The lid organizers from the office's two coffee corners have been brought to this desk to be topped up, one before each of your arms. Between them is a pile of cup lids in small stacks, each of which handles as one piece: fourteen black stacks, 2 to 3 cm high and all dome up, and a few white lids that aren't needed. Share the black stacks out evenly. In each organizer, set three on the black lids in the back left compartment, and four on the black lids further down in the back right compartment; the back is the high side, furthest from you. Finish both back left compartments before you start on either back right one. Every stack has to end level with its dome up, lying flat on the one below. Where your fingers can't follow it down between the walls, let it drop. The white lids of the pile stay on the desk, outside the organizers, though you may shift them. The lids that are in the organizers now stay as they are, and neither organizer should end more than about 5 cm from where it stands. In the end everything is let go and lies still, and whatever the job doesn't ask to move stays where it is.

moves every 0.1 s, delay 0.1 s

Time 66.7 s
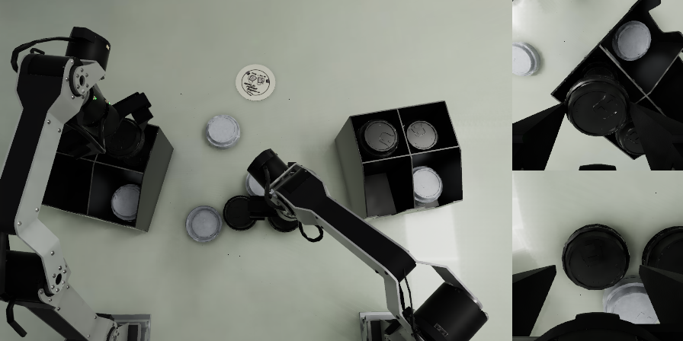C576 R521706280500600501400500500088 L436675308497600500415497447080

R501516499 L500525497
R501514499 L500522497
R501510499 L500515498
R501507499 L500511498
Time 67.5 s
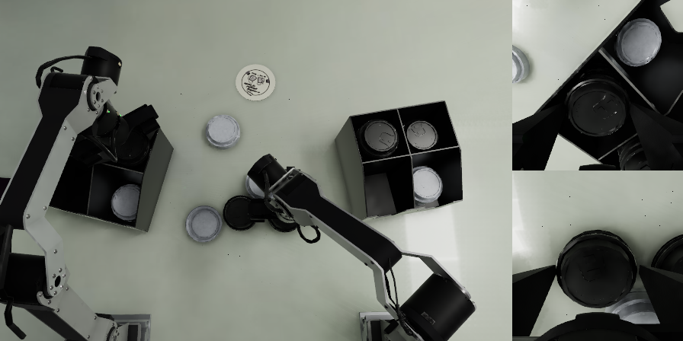C576 R522712279501600500400501500088 L436684308497600499415497447080

hold
R500500500499499500484 L500500500500501500514
R500499500499499500484 L500499500500501500508
R500491500500500500491 L500493500500500500506
R501483500500500500492 L500488500
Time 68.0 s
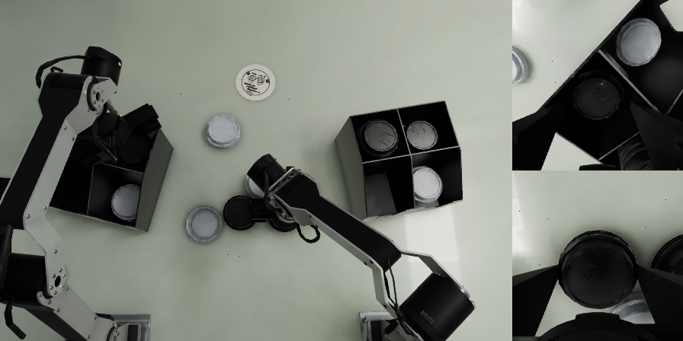C576 R522711279501600499400501500080 L436683307497600499415496448087

R501469502500501501492 L501477500
R501457504501502501492 L502468500
R510445511502506502490 L516469494501506500500
R519439516502509502490 L529475487501512499500
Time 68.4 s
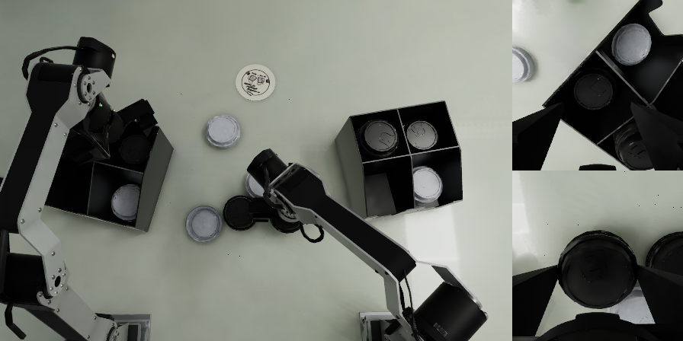C576 R523698279503600498400503501080 L437674307496600499414496448087

R530435523502512502490 L545490477501519499500
R536434526503514502490 L553502472501523500500
R546441530503515502490 L556511468500526500500
R553449533503515502490 L556514467499527500500
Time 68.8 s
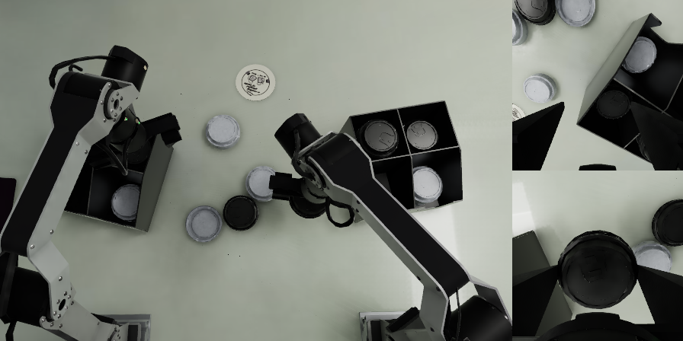C576 R536675286502600498401502517080 L453673299496600501404497472087

R563468537502517501490 L552522469499528500500
R569484540501517501490 L550528471500528500500
R574497539499517500490 L547535471499527500500
R575502538499518500490 L545538470498528500500
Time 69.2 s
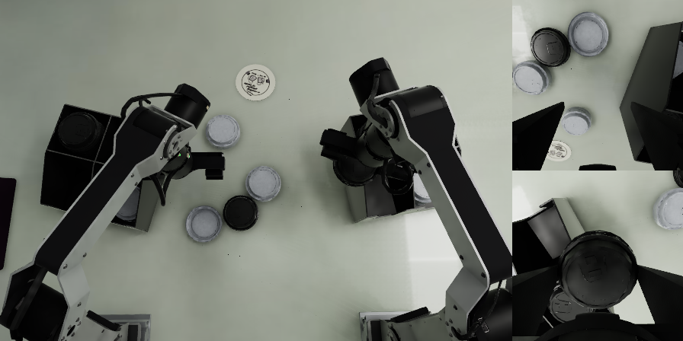C576 R561667302501600500407501536080 L473684290498600503401497511087

R572502536499517500490 L541538472498526501500
R569501534499515500490 L538538472498523501500
R561504530499512500490 L534534476498519501500
R554506527500510501490 L529531478498516501500
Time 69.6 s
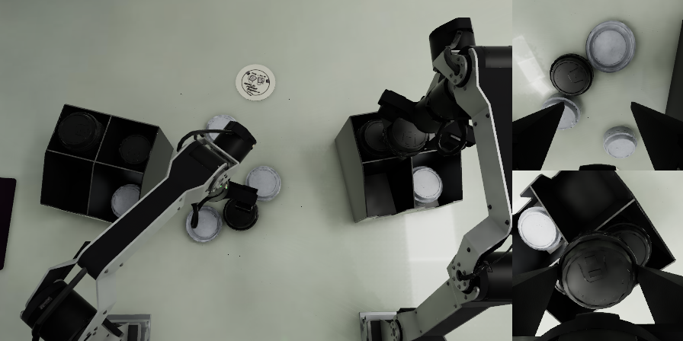C576 R581666313501600500413501550080 L484695283498600504407497536087

R540513519499507501490 L523526483499512501500
R529519513499506501490 L517523485499510501500
R516518506499504501490 L511516489499507501500
R508513503 L507512492499504501500
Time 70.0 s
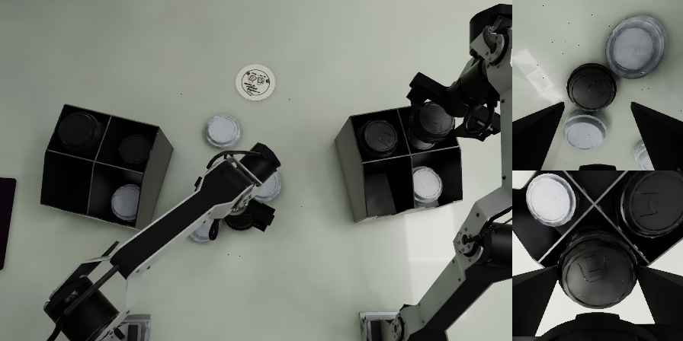C576 R592672319501600499417501556080 L491703279498600504412497547087

R504507500 L504506496
R503502500 L502504497
R502500500 L501502498
L501502498
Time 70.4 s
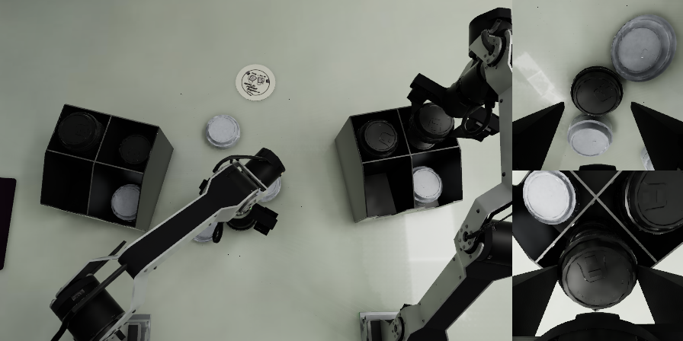C576 R593673319501600499418501557080 L492704279498600503412497548087

L501502498
L501502498
L501501498
L500501499
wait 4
R500508500 L500507500
R500515500 L500514500
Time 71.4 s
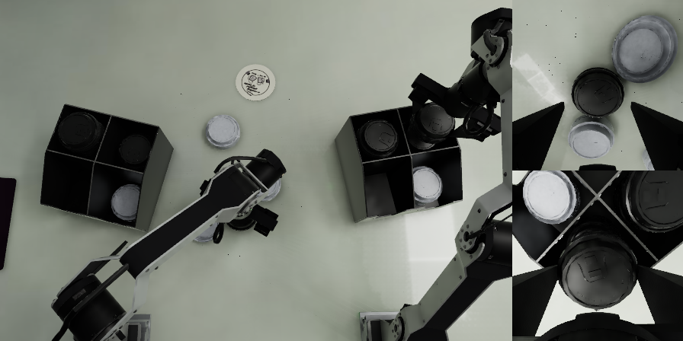C576 R593674319501600500418501557080 L493705279498600504413497549087

R500520498 L499519499
R500520497 L498520499
R500515497 L498516499
R499511498 L498512499
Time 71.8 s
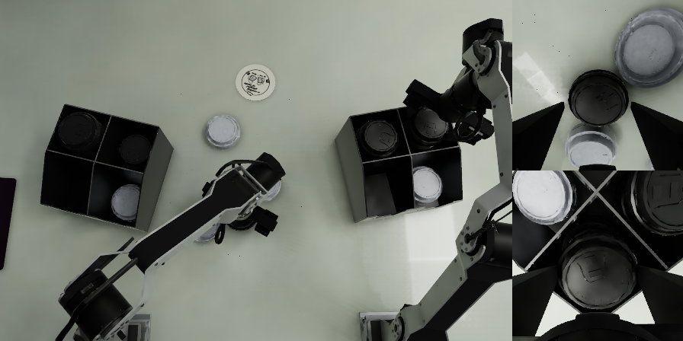C576 R593681319501600499418501557080 L493711279498600503413497549087

R499505499 L499506499
L500503500
hold
hold
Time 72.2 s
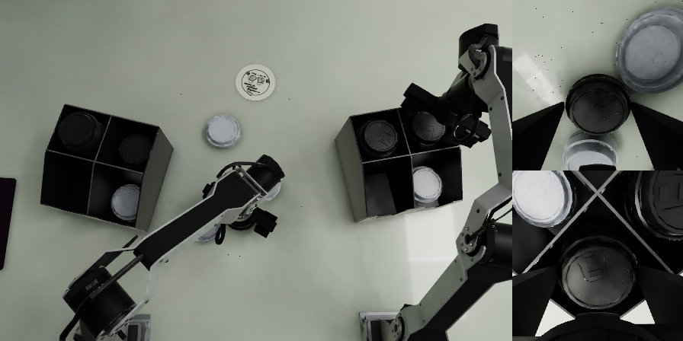C576 R593683319501600499418501557080 L492713278497600503413496549087

hold
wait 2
R500500500500500500514 L500499500500500500484
R500499500500500500509 L500499500500500500484
R500496500500500500507 L500492500500500500490
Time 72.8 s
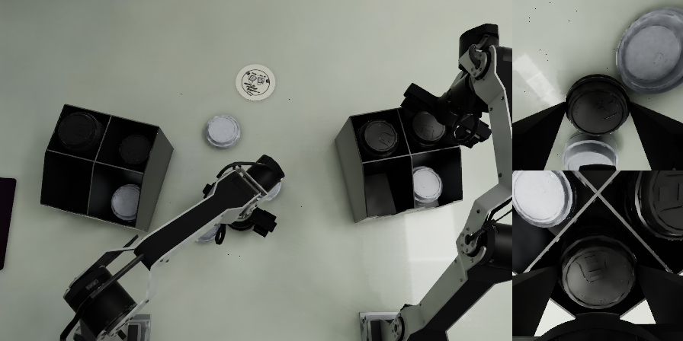C576 R593683319501600499418501557087 L492713278497600503413496549082

R500493499 L499485500500500500490
R500486499 L499472502500500499490
R500481498 L499461504501501499490
R500477495501497499500 L488453511501505498490
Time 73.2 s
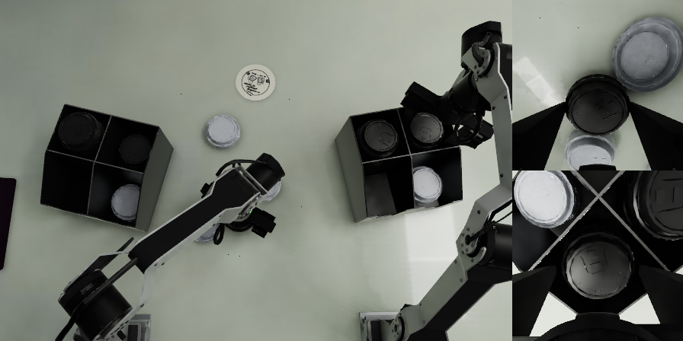C576 R593678318500600499417501556088 L491704278496600501415496552081

R499475490501496500500 L478449518501507498490
R498477480500495500500 L464449525501507498490
R498481474500495500500 L458449530502509498490
R498487467500494500500 L453451532502509498490
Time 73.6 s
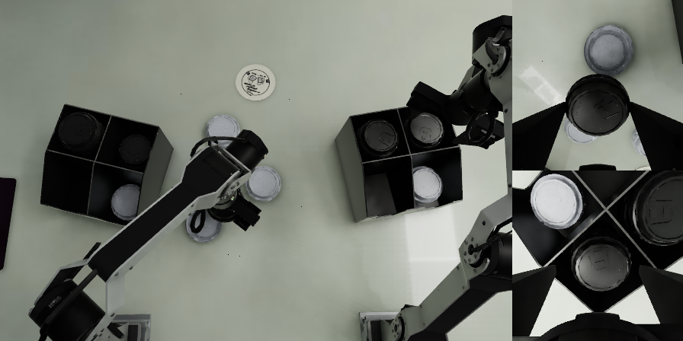C576 R592671313501600500414501551088 L480689284497600501423497564081

R498490465500494500500 L452451532502509498490
R498491465500495499500 L448457533502508498490
R498491466501495499500 L445462535502508499490
R498492467501494500500 L443473535501507499490
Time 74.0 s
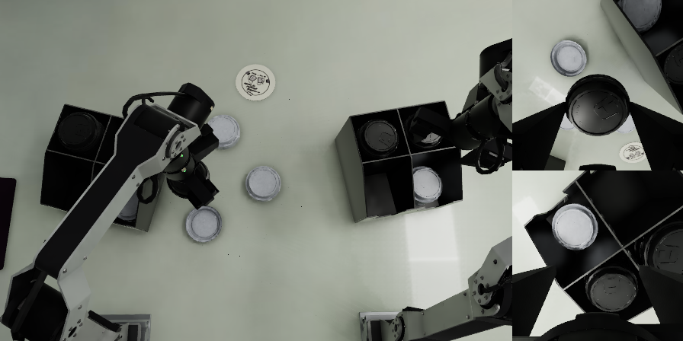C576 R591669300500600499410501543088 L463673294498600503437497578081

R498493468501495500500 L443482534501506499490
R499495472501497499500 L447491530500504500490
R499497476501497499500 L452494526499503500490
R500499481 L462500520499502500490
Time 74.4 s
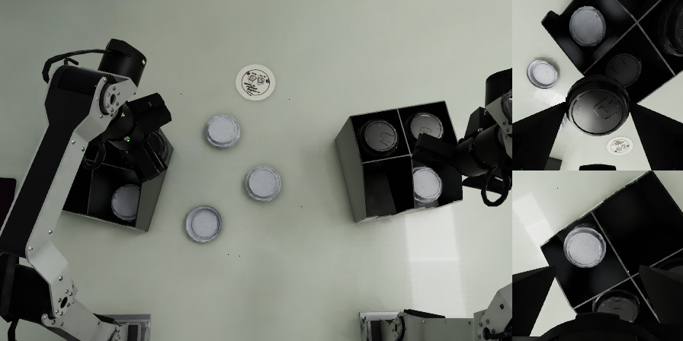C576 R590667290501600500407501537088 L445667304499600504447496585081

R500500484500498500500 L470505516499500500490
R501500489 L480507510
R501500493 L487507506
R502500497 L493504503
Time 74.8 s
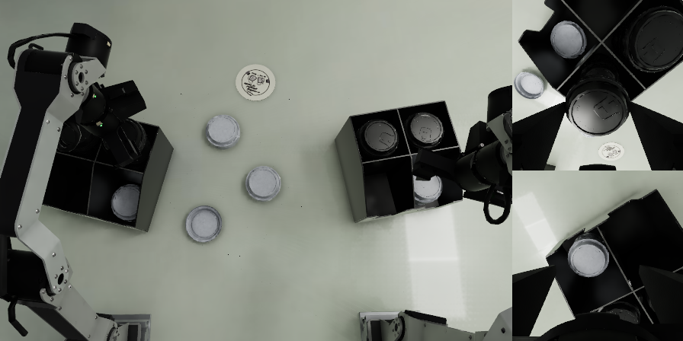C576 R590667286501600500406501535088 L437669308499600503448497585081

R502500498 L496502501
hold
hold
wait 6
L500508500
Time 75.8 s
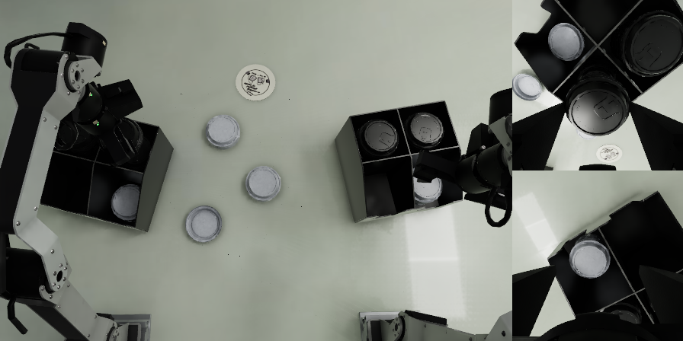C576 R591667285501600500406501535088 L436669309499600503447497585081

L500516500
L500523498
L500526498
L500523497
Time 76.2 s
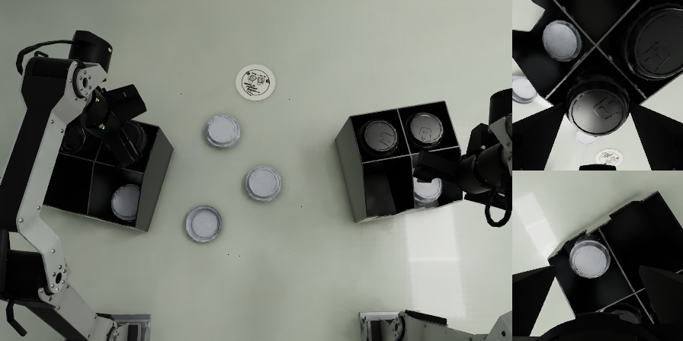C576 R591667285501600500406501535088 L436677310499600503447497585081

L500521497
L500515498
L500510499
L500504499
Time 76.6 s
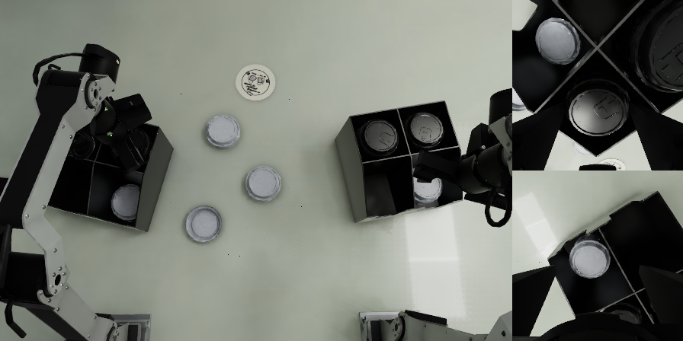C576 R591667285501600500406501535088 L436683309499600503447497585081

hold
hold
hold
hold
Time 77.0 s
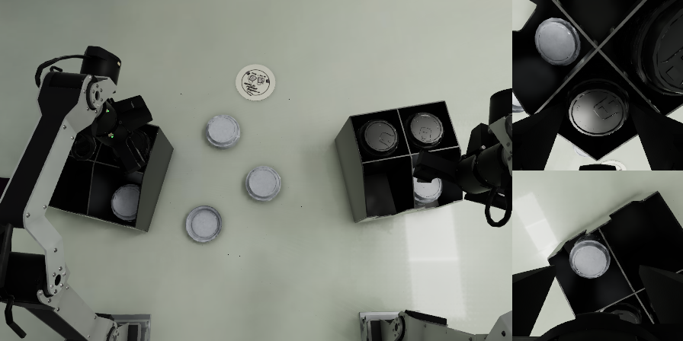C576 R591667285501600500406501535088 L436684309499600502447497585081

L500499500501500500514
L500499500501500500507
L500492500500500500505
L500485500
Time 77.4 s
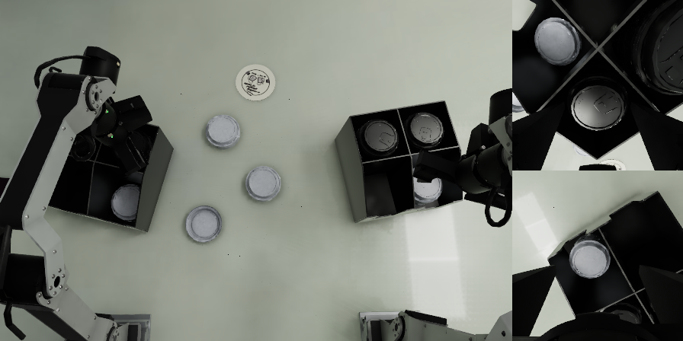C576 R591667285501600500406501535088 L436683308499600503447497585087

L500471501
L500462502501499500500
L493457492501492500500
L486458481501486500500
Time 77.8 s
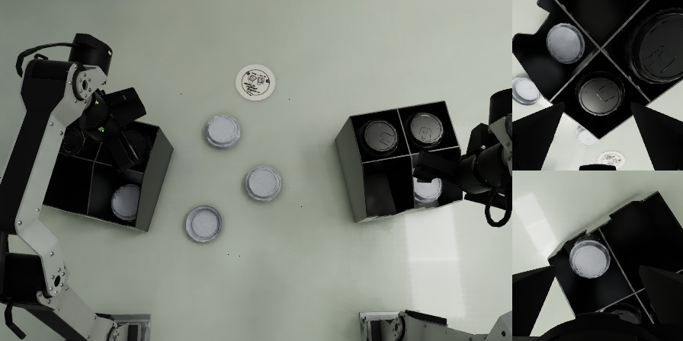C576 R591667285501600500406501535088 L435671307499600502444498583087

L475472464501483500500
L468484455503481500500
L467494451501482500500
L470497455501484500500
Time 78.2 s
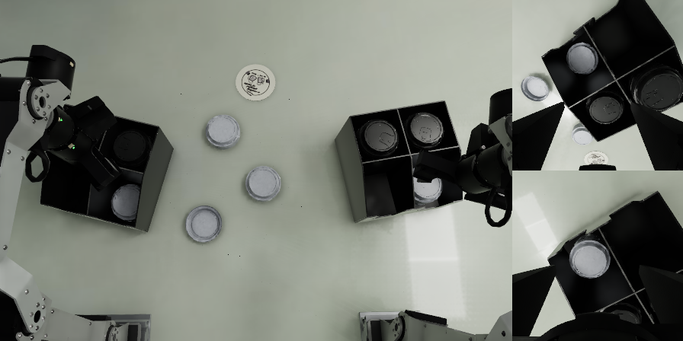C576 R591667285501600500406501535088 L426665292498600501427498569087

L477500466501487500500
L481504473501490500500
L488505483501494501500
L492505488501496501500
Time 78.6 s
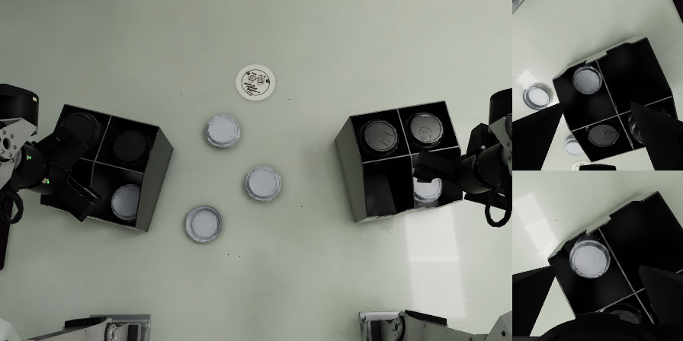C576 R591667285501600500406501535088 L419666281498600502419498559087

L496502495
L498501498
hold
hold
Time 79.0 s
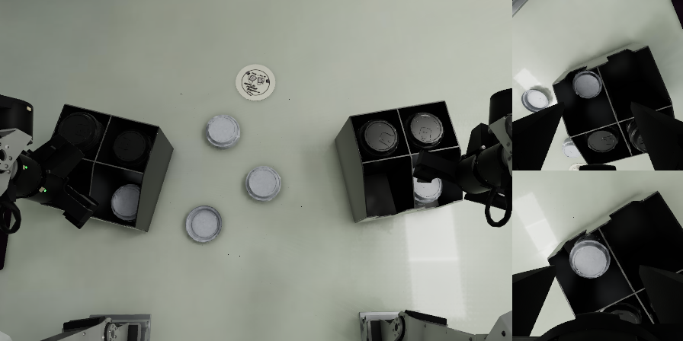C576 R591667285501600500406501535088 L419667280498600503419497558087

hold
hold
hold
hold
hold
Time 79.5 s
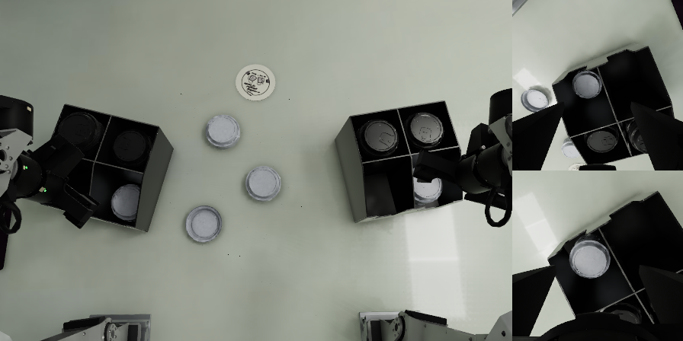C576 R591667285501600500406501535088 L418667280498600503418497557087

hold
hold
hold
hold
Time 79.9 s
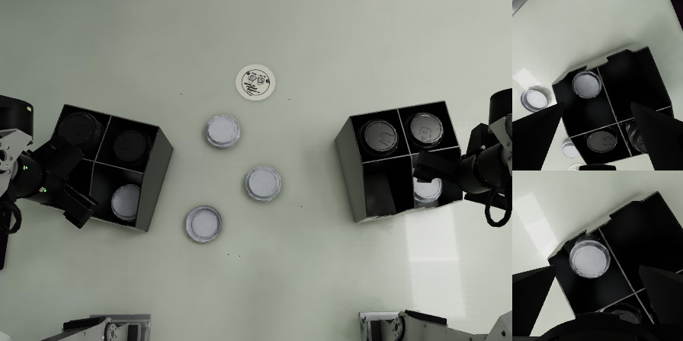C576 R591667285501600500406501535088 L418667280498600503418497557087

hold
hold
hold
hold
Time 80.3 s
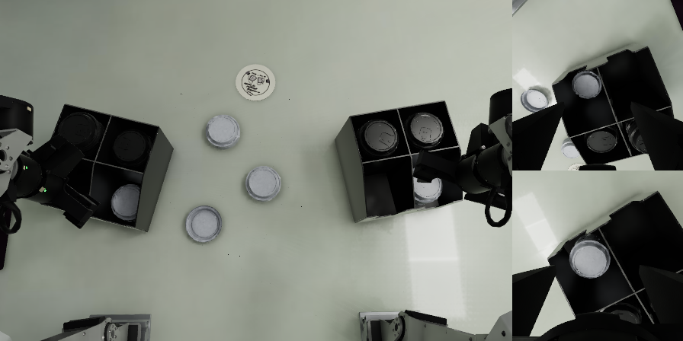C576 R591667285501600500406501535088 L418667280498600503418497557087

done
